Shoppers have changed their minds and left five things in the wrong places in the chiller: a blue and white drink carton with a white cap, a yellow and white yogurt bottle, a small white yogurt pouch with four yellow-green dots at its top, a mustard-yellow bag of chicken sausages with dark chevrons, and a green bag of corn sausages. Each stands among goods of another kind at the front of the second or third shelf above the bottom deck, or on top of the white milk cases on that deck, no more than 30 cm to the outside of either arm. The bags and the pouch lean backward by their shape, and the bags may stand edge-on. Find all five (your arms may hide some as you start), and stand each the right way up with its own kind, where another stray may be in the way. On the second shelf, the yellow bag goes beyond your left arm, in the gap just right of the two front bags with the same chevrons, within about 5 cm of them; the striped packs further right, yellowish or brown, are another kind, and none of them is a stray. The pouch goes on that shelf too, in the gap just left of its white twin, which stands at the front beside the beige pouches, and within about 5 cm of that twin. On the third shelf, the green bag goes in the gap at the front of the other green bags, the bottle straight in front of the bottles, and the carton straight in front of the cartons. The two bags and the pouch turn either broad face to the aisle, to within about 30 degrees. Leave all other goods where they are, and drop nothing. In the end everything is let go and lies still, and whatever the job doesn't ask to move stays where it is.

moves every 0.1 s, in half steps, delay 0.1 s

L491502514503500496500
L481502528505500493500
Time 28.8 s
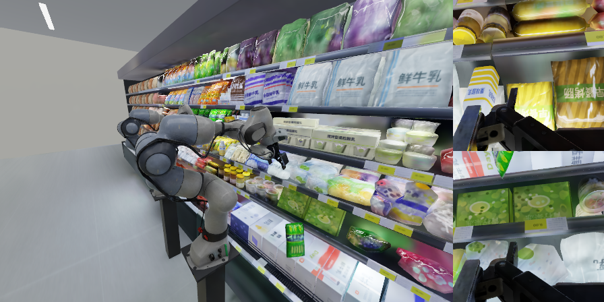C516 R567583454540588525446501584088e435540383 L449582629542587525445503583088e333541532

L461506563510498484500
L441508591516498478500
L420512616522498473500
L407512625526498468500
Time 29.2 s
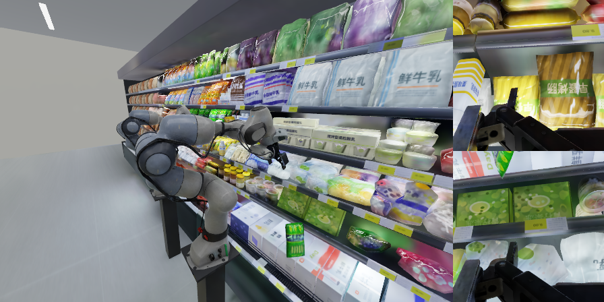C516 R567583454540588525446501584088e435540383 L444583638548583528443505582088e333542532

L403512625530498466500
L403510622532496466500
L412508613532496466500
L421506608533494467500
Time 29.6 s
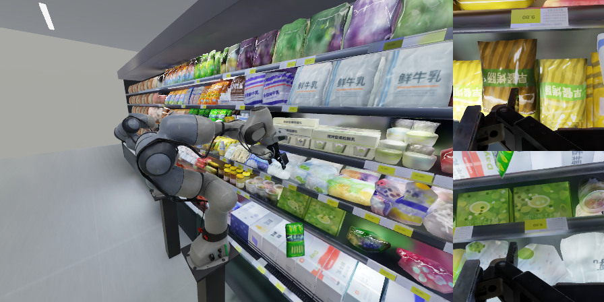C516 R567583454540588525446501584088e435540383 L429585660560570540441504581088e330544533

L436504594530494471500
L450502582527496475500
L470500560522496482500
L481498546519498488500
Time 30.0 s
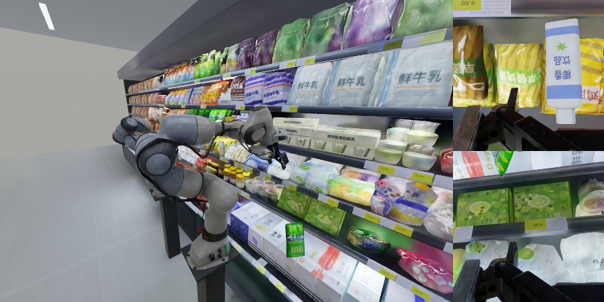C516 R567583454540588525446501584088e435540383 L417587675567554552437503578088e324547538

L493494526514500493500
L500492513510500497500
L503490505507502501500
L504490503507502501500
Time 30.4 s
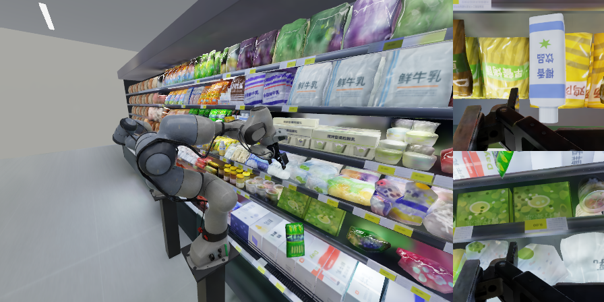C516 R567583454540588525446501584088e435540383 L415588679568548555436503577088e321549542

L504490503507502501500
L504490503507502501500
L504492500
L504496500
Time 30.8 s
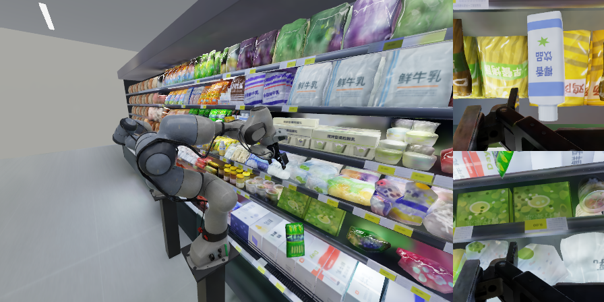C516 R567583454540588525446501584088e435540383 L415587680568548556436501577088e321549542

L502496499
hold
hold
hold
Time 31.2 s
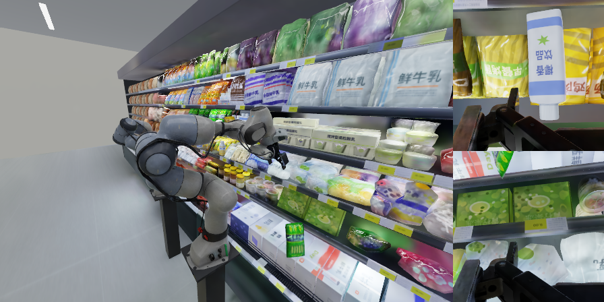C516 R567583454540588525446501584088e435540383 L416587680568547556437499578088e321549543

hold
L513494504502494495500
L525494509505488493500
L542498516508484489500
L553506520505480488500
L558520529503478489500
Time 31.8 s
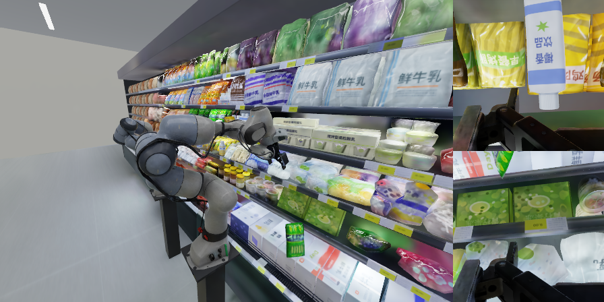C516 R567583454540588525446501584088e435540383 L419584681568540562434497575088e321548546

L556530539500478491500
L551540546499480494500
L546542550498484496500
L540544551496488497500
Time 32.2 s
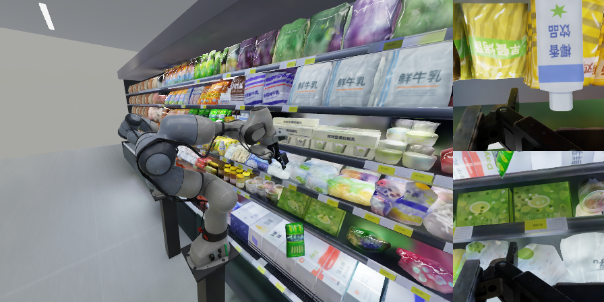C516 R567583454540588525446501584088e435540383 L428586685565531569427499569088e323541561

L532538553496490500500
L522530552496490500500
L513522547496492502500
L505514536496492502500
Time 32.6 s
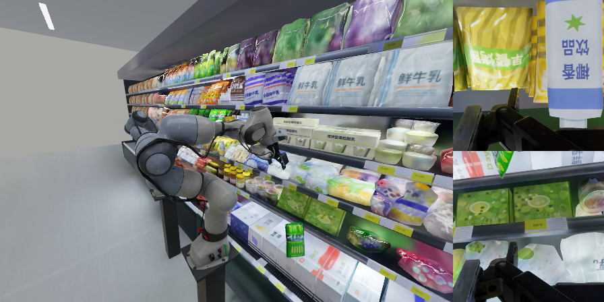C516 R567583454540588525446501584088e435540383 L433590689565530570427500568088e326537574

L499510528495492503500
L493506522496492502500
L492504520495492503500
L491506518495492503500
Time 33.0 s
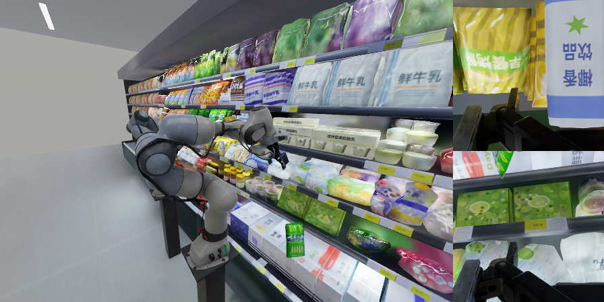C516 R567583454540588525446501584088e435540383 L434591691564530570426500568088e328536578

L493506517495494503500
L496504513497494504460
L500502509497496504460
L503500505499498503460
